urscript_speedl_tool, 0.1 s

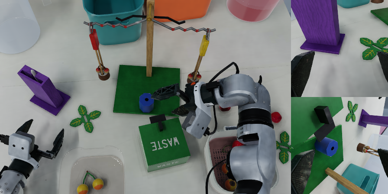R 49 553 262, -77 63 10, -62 -78 9, 82. L -257 626 229, 25 23 94, 96 9 -27, 82. Camera 682, 0 89 45, 100 0 0

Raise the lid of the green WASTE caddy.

speedl(in_tool([-0.002, -0.008, 0.005, 0.05, 0.01, 0.08]), a=5) # right
rq_move(0) # right
speedl(in_tool([0.000, 0.000, 0.000, 0.00, 0.00, 0.00]), a=5) # left
rq_move(0) # left
